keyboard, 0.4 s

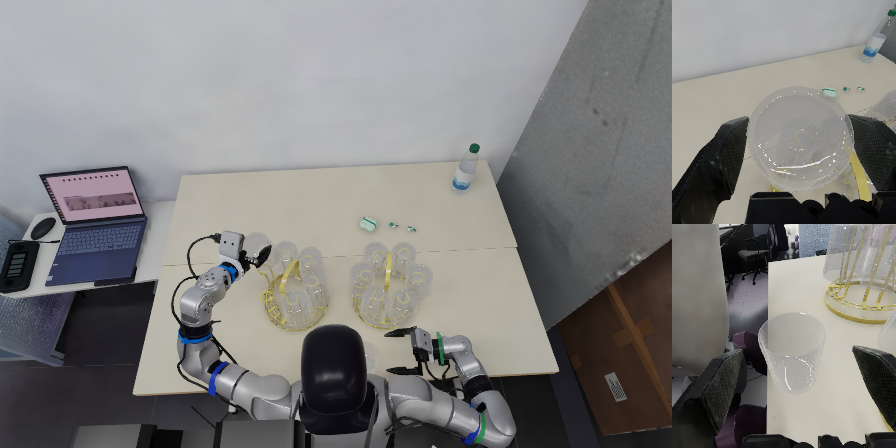R 110 1004 263, -97 26 0, 2 7 100, 81. L -226 825 488, 38 37 85, 92 -7 -38, 71. Camera 1128, -2 83 55, 100 3 0

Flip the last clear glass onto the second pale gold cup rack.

R> d7 f17 i2 q1 l4 L> a4 f12 w2 k5 q2 j5 x16
